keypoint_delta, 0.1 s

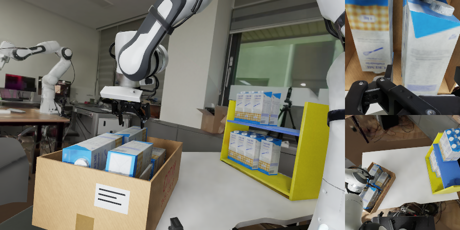R -150 116 724, 6 94 35, -98 0 18, 87. Camera 359, 1 7 100, 99 -12 0

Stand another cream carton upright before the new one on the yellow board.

R491515510508497503500499509
